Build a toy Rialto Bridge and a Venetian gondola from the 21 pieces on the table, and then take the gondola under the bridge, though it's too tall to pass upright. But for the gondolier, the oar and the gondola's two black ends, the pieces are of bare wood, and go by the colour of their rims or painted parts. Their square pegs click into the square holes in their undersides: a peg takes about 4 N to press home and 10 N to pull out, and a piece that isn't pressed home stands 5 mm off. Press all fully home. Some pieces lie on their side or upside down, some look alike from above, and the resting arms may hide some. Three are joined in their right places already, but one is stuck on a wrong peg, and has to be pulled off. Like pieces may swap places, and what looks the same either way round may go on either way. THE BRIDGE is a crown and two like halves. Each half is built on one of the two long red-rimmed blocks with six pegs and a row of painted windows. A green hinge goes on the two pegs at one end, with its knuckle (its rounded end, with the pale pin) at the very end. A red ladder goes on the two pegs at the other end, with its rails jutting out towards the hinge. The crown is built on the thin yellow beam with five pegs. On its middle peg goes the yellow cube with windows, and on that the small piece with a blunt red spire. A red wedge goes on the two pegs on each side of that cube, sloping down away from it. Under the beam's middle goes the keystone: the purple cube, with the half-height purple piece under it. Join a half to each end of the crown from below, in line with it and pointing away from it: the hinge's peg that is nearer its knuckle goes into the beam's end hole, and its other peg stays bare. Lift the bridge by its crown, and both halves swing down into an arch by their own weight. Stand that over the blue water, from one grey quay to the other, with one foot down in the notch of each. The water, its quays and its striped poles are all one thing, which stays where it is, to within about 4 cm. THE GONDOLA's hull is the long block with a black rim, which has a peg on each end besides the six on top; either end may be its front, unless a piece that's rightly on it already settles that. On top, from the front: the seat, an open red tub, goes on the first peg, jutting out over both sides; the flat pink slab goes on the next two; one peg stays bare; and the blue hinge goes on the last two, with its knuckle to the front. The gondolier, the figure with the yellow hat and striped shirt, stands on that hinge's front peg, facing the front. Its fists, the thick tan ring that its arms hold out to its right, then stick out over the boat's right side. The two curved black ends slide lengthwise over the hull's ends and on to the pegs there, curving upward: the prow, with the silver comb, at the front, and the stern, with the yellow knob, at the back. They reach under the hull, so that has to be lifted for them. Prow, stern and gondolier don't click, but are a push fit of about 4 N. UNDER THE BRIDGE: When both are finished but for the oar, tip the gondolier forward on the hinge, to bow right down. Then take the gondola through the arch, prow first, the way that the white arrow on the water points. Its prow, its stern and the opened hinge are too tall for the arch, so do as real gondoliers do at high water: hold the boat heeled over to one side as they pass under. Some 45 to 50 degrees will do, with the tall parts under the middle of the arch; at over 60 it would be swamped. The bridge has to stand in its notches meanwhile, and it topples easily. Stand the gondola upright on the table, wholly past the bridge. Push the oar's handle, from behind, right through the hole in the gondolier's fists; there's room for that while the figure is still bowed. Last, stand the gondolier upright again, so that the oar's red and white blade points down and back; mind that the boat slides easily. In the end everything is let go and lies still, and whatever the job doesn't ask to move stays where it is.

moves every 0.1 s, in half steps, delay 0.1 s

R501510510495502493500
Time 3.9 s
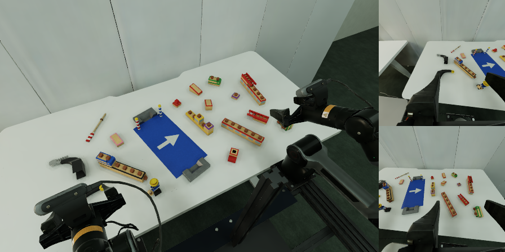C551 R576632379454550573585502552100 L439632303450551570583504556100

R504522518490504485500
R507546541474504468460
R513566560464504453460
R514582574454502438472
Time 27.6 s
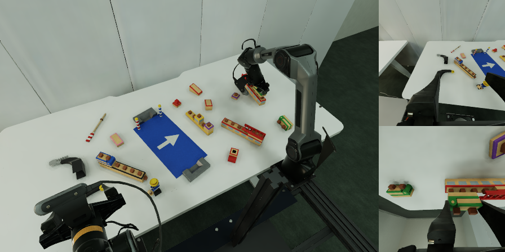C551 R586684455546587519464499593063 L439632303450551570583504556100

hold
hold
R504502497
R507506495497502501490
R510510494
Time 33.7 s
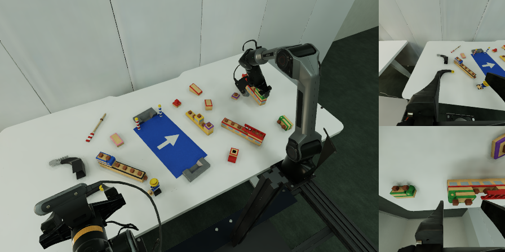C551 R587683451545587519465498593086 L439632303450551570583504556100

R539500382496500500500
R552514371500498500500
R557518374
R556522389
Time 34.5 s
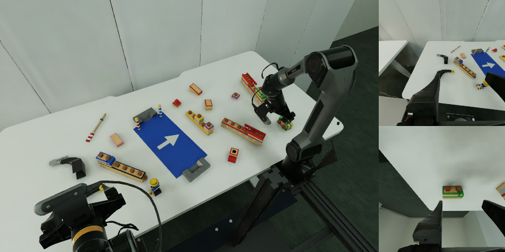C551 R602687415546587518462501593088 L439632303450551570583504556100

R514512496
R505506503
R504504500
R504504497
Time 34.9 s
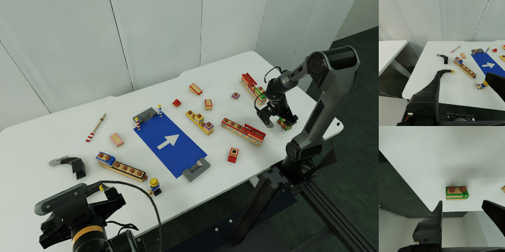C551 R604688414546587519462499593088 L439632303450551570583504556100

R504504497
R504502497
R504502497
R504502497
R504502497
R504502497
R502502496
R501502498
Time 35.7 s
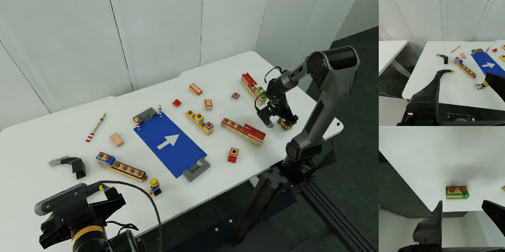C551 R604688414546587519462499593088 L439632303450551570583504556100

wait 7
R504506502
R505510503
R512522507502498501500
R517532511
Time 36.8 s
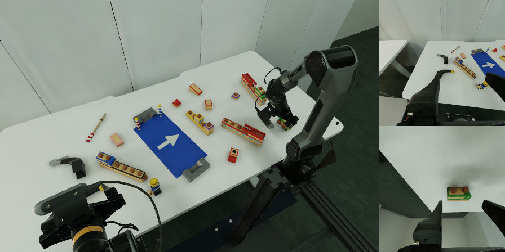C551 R605690414546587518463500593088 L439632303450551570583504556100

R520542513
R523548512500496500500
R518542512
R515536510
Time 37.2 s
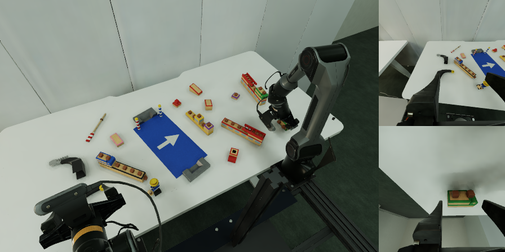C551 R609696415546587518462500593088 L439632303450551570583504556100

R510524508
R506514506
R501508503501496503460
R499504502501498503460
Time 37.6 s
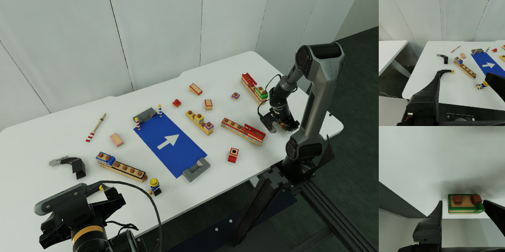C551 R611700416546587519462500592082 L439632303450551570583504556100

R498502499501498503460
R498502499500498500460
R498502499500498500460
R498502499500498500460
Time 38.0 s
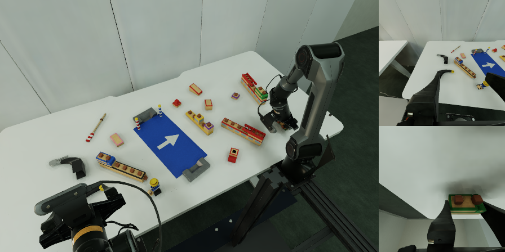C551 R611700416546587519461500592063 L439632303450551570583504556100

R496492498501498503490
R496484498
R485470503509502512490
R476458507517506523490
R456456514531514544490
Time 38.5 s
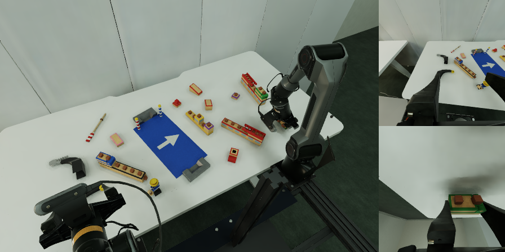C551 R610698417543588521461497592063 L439632303450551570583504556100

R438456521539518558490
R420462534544522574490
R410464544546524582490
R399474543537528591490
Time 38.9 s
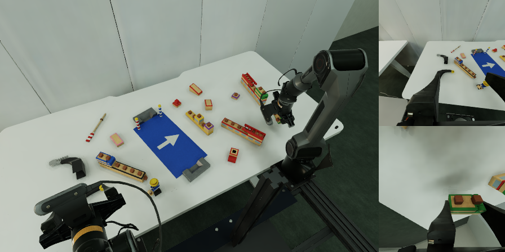C551 R599691421514592537482465592063 L439632303450551570583504556100

R392478539527528597490
R390484534513526601490
R389490528503522602490
R393494533494520602490
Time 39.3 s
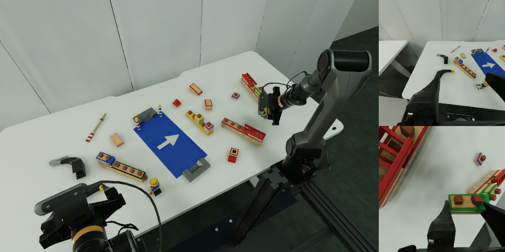C551 R585690426479585548515455588063 L439632303450551570583504556100

R398490540491520604490
R407494540485520599490
R415498535484514592490
R432504529486510572490
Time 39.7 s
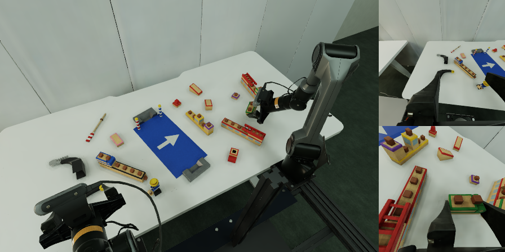C551 R567692431439565545547484587063 L439632303450551570583504556100

R450506525489508558490
R472502519494506536490
R483500514500504521490
R493494512503502511490
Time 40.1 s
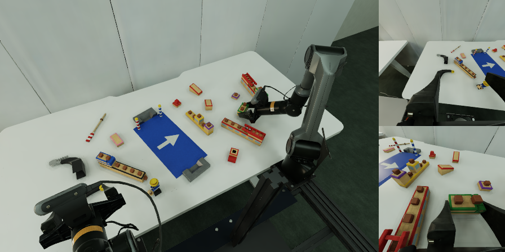C551 R562695432427553543551500586063 L439632303450551570583504556100

R496490511505502507490
R496486511506502506490
R497486510504502505490
R497486510505500503490
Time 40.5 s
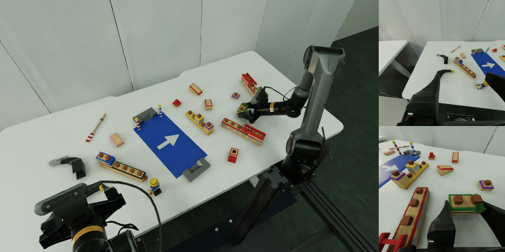C551 R561695433427552544552502585063 L439632303450551570583504556100

R496486507505500503490
R496486507505500503490
R496486507505500503490
R496486507505500503490
R496486507505500503490
R496486507505500503490
R496486507505500503490
R496488507
R496490507
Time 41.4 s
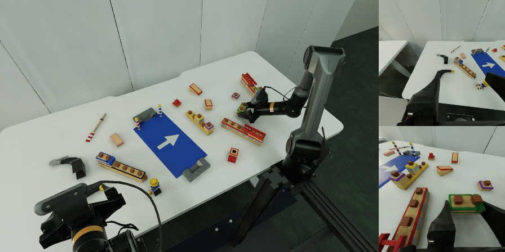C551 R561695433427552544552502585063 L439632303450551570583504556100

R497492505
R498494504
R498494504
R498494504
R498494504
R498494504
R498494504
R497496501
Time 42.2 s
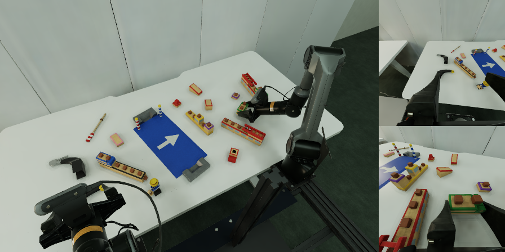C551 R561694434426551545553502585063 L439632303450551570583504556100

hold
hold
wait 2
R500504500
R500510500
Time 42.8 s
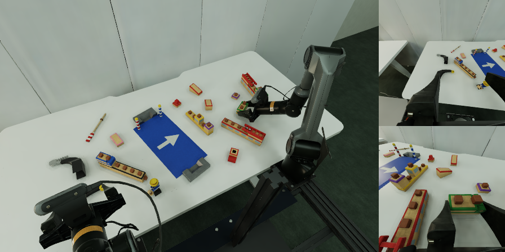C551 R561694434426550545553501585063 L439632303450551570583504556100

R497518501
R497528501499500502490
R498530499
R498530499
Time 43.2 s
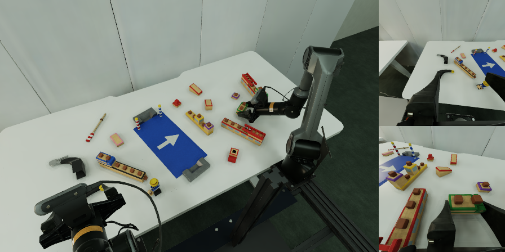C551 R561697434426550546553500585063 L439632303450551570583504556100

R498522499
R498518499
R499512497499498502514
R499510497499498502510
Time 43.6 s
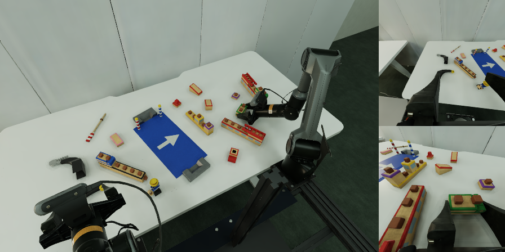C551 R561699435426549546553500585064 L439632303450551570583504556100

R497508496497498501508
R497508496
R498508495
R498508495
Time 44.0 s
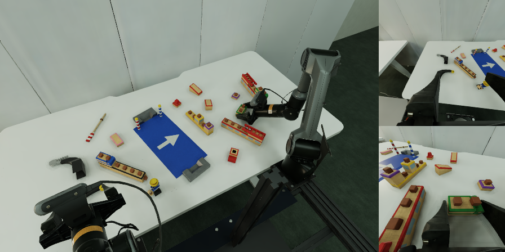C551 R561699435426549546553500585072 L439632303450551570583504556100

R503502490
R509494487
R521474478
R534460471
R540450465493506492485
R538446464490510485485
